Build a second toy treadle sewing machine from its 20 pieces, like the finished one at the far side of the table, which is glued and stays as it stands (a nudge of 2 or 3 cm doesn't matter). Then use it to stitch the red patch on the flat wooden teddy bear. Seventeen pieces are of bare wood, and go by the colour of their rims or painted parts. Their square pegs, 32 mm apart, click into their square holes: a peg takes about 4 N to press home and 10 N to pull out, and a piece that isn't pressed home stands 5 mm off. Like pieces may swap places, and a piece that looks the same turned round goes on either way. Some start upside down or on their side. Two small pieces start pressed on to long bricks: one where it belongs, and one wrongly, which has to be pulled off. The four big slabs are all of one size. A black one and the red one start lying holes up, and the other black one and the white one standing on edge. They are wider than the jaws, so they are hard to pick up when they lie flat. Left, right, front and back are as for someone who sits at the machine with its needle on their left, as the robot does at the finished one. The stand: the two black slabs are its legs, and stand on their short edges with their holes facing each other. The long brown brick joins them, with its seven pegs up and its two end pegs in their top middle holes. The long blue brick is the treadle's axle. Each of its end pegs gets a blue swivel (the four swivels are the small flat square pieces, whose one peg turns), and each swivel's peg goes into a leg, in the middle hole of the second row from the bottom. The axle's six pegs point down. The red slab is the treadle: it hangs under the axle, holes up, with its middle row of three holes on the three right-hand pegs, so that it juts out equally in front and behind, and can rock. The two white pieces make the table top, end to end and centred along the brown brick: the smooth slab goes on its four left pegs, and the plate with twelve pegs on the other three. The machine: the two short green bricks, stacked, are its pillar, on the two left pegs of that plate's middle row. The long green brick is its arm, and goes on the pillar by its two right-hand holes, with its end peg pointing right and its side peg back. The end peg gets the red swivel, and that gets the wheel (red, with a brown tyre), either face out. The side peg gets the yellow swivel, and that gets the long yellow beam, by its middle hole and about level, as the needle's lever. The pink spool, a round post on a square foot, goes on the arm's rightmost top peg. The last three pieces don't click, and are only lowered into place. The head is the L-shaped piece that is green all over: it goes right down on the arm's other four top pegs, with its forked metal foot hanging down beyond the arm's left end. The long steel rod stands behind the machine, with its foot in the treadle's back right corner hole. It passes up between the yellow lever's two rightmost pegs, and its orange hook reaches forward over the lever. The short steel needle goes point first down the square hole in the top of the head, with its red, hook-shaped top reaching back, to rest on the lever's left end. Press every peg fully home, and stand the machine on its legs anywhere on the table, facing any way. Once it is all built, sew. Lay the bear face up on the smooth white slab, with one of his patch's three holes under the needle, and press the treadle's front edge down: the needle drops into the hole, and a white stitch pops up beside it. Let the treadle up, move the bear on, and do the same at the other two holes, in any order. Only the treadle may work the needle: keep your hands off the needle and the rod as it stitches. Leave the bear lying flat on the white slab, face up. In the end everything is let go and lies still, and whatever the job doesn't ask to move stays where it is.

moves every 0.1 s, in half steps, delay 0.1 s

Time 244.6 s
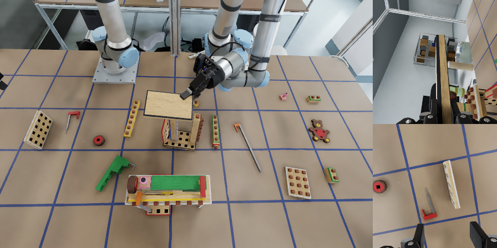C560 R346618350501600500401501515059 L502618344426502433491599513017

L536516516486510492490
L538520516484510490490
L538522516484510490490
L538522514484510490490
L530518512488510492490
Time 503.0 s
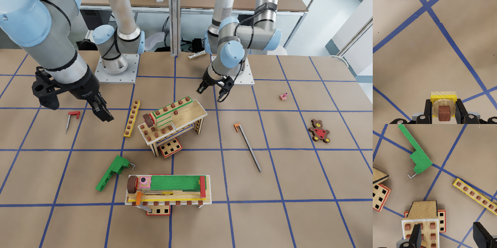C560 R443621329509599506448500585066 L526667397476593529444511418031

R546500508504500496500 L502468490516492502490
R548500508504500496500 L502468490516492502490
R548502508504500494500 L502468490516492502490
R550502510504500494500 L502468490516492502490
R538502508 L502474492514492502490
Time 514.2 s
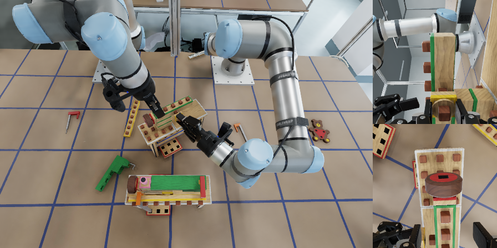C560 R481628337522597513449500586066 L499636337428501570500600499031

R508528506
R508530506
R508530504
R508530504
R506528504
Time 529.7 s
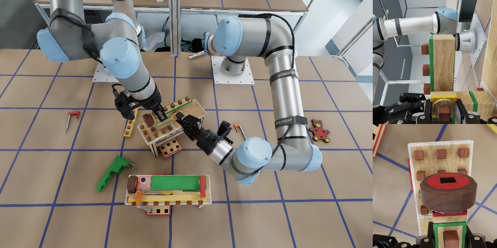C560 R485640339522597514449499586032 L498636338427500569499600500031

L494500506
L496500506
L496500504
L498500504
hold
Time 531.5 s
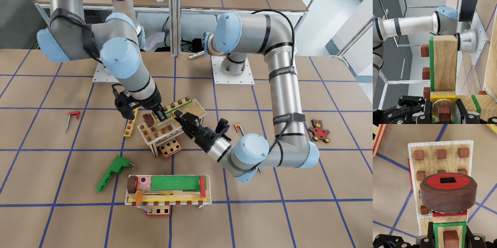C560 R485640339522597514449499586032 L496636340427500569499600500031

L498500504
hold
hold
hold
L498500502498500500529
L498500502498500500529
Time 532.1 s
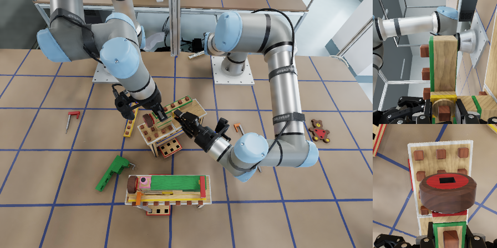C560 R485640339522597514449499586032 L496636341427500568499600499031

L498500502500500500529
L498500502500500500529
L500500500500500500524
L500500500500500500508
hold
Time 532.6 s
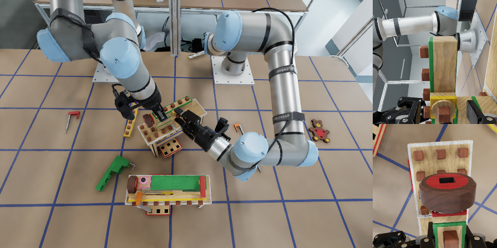C560 R485640339522597514449499586032 L496636341427500568499600499059

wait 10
L508500492
L516500484
L526500476
L528502474
L544482460
L558460450
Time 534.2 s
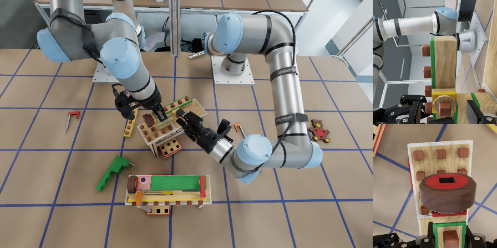C560 R485640339522597514449499586032 L499636338427500568499600499059

L548430460492492492507
L536406474484484484507
L522398504474476474507
L514394530466470468507
L512420542470472470500
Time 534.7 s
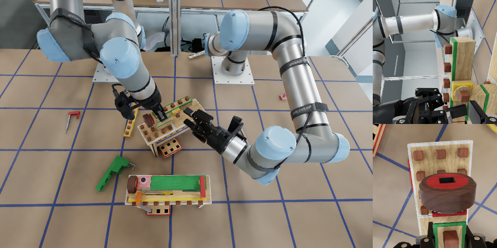C560 R485640339522597514449499586032 L504626334424508564505600493065

L512444548474474476500
L514466548478478480500
L514482548482480482500
L514490548482482484500
L512494538486486488500
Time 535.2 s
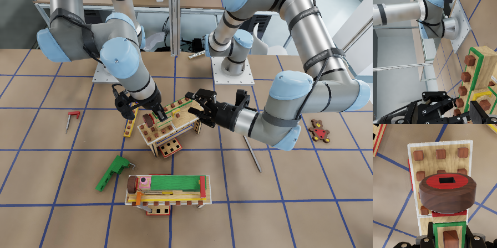C560 R485640339522597514449499586032 L506617342419528551521596480066

L512500536488488488500
L512504536488488488500
L514506540486488488500
L514508542486486486500
L516510544484486486500
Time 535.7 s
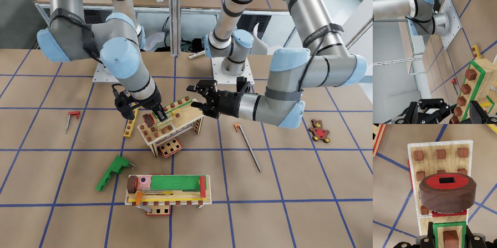C560 R485640339522597514449499586032 L508617347418537543528593475066

L512508536488488488500
L512510536488488488500
L510510538488488488500
L512512540486486488500
L512512544486486486500
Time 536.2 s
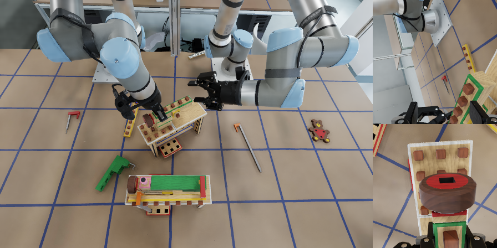C560 R485640339522597514449499586032 L510618353418544536535589471066

L512514544484484486500
L510510536488488488500
L506512536488488488500
L504512538488488488500
L500512542486486488500
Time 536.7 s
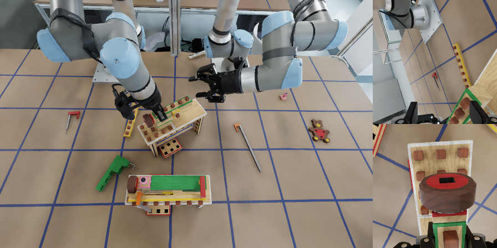C560 R485640339522597514449499586032 L511620359419552527543584467066

L500512544486486486500
L498512546484486486500
L500510538488488488500
L494512536488488488500
L488512536488488488500
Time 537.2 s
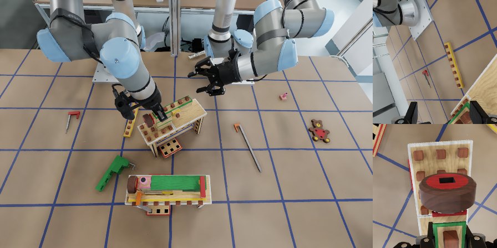C560 R485640339522597514449499586032 L511621365421560516552578464066

L482512538486486486500
L478512538486486486500
L476512540484486486500
L480510532488488488500
L478512528488488488500
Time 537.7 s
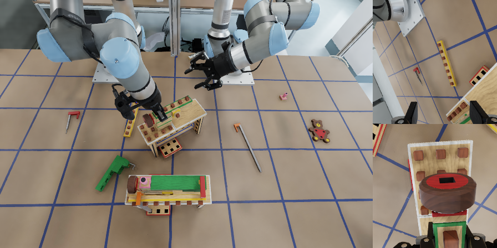C560 R485640339522597514449499586032 L508623371425566506559571463066

L474516526488488488500
L470518524486488488500
L468522524486486486500
L466522524484486486500
L466524522484486486500
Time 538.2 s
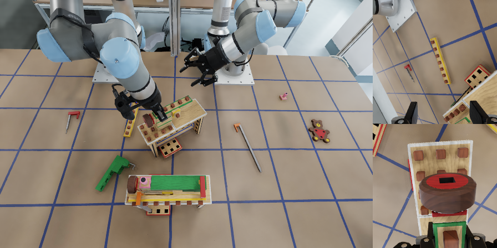C560 R485640339522597514449499586032 L504626374430571497566564462066

L464526518484486486500
L464528516484486486500
L464530514484486486500
L464530514484484486500
L464530512484484486500
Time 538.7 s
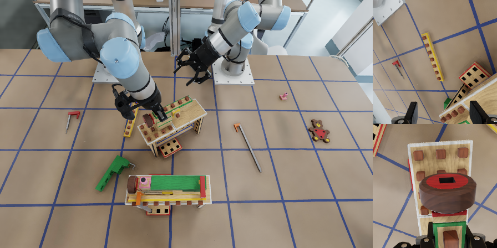C560 R485640339522597514449499586032 L499630377436575486574556462066

L464532510486484486500
L464532508486484486500
L464534506486486486500
L464534506484486486500
L470528506488488488500
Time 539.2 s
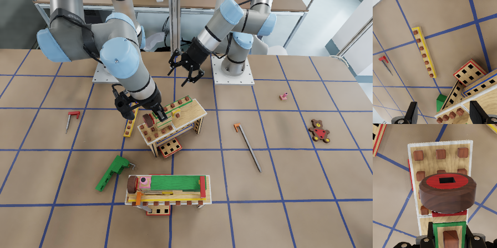C560 R485640339522597514449499586032 L493634378443578475581547464066

L470528506488488488500
L470530504488488488500
L468532504486486488500
L468534504486486486500
L466536504486486486500
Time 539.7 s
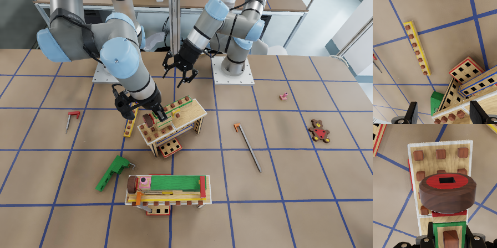C560 R485640339522597514449499586032 L489638379450580465586539466066

L474530504488488488500
L472530504488488488500
L472530504488488488500
L470532504486488488500
L468534504486486486500
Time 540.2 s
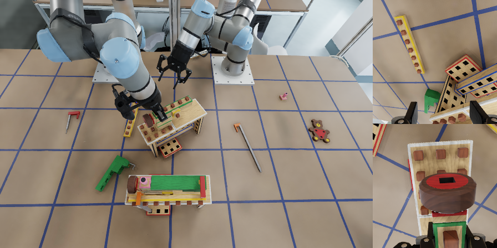C560 R485640339522597514449499586032 L485642379457580458590532469066

L466534504484486486500
L472528502488488488500
L470528502488488488500
L470528502488488488500
L468530502486488488500
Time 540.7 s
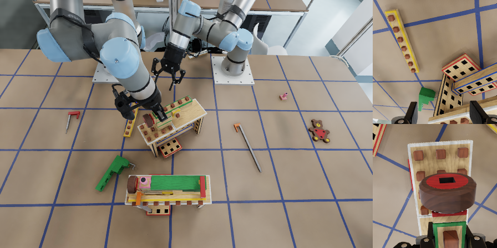C560 R485640339522597514449499586032 L480647379466579449594523474066

L466532504486486486500
L466534504484486486500
L472528504488488488500
L472528504488488488500
L472528504488488488500
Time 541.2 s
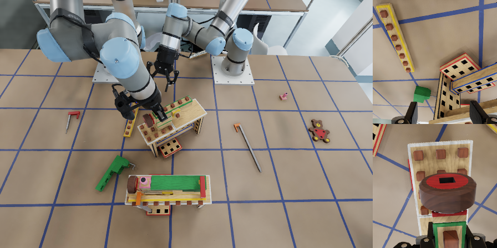C560 R485640339522597514449499586032 L475651380475577442596515478066

L470530502486488486500
L468532502486486486500
L466534504484486486500
L472528504488488488500
L472528504490490490500
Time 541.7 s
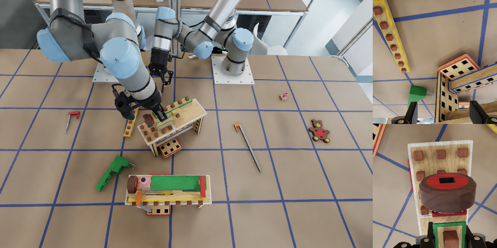C560 R485640339522597514449499586032 L471655380484574435598508484066

L470528504492492492500
L468530504494494494500
L466534504494496494500
L464534504494496496500
L464536504494496496500
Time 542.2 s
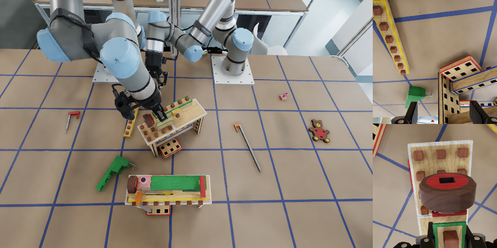C560 R485640339522597514449499586032 L466659381490572431599503488066

L466534504496496496500
L466534504
L466534504
L464534506
L464536506
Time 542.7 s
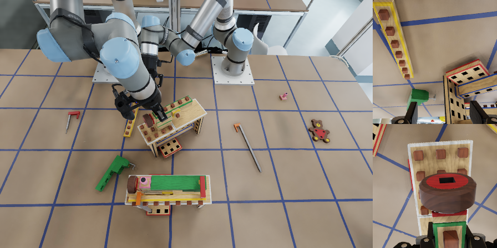C560 R485640339522597514449499586032 L461664381492570430599501490066

L464536506
L464536506
L464536504
L464534504
L464534504
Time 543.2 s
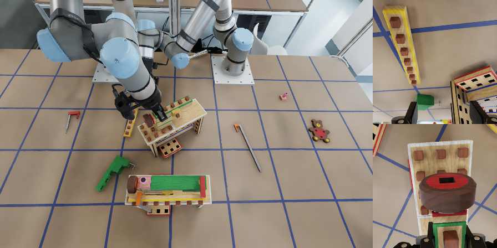C560 R485640339522597514449499586032 L456668382492570429599501490066

L464534504
L464536504
L464536504
L464538504
L464538504
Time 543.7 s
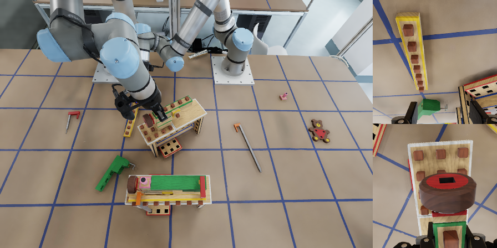C560 R485640339522597514449499586032 L450673383492570429599501490066

L466536504
L468534504
L474526504
L478526500
L482526496
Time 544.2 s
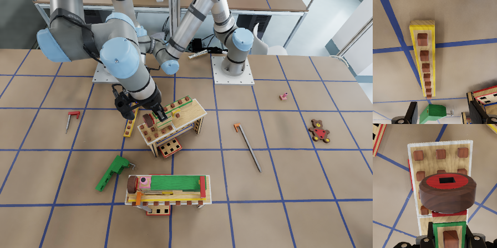C560 R485640339522597514449499586032 L445678383492570429599501490066

L484528494
L486526492
L486526492
L488524492
L488522492
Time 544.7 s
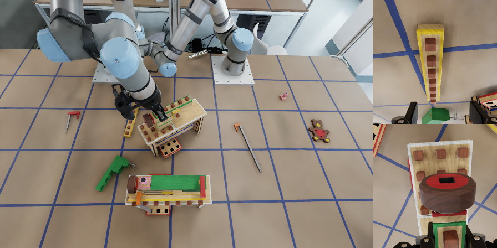C560 R485640339522597514449499586032 L442682382492570429599501490066

L490520494
L492518494
L492518494
L494516494
L494516494
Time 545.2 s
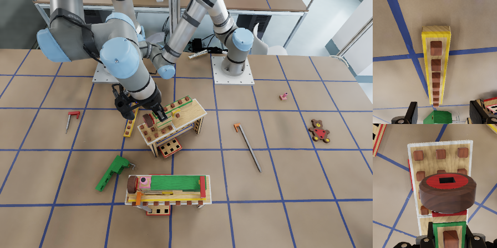C560 R485640339522597514449499586032 L441684382492570429599501490066

L496514496
L496512496
L496512496
L496512496
L496512496
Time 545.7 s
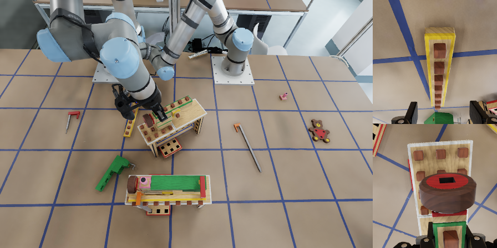C560 R485640339522597514449499586032 L440685381492570429599501490066

L498512496
L498510496
L498510496
L498510496
L498510496
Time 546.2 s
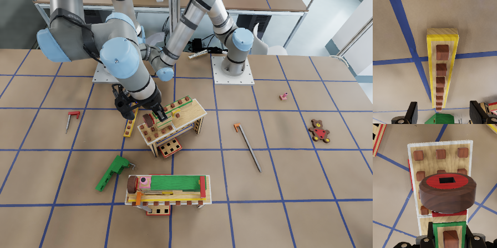C560 R485640339522597514449499586032 L439686381492570429599501490066

L498512496
L498510496
L498510496
L498508498
L500506498
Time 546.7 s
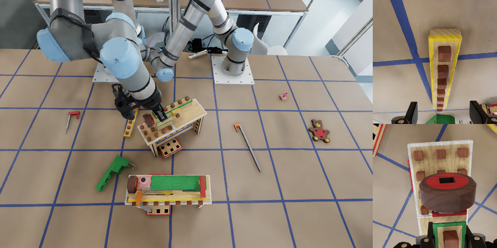C560 R485640339522597514449499586032 L439687380492570429599501490066

L500506498
L500504500
L502504500
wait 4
L500508492
L498514486
L498520478
L496518478
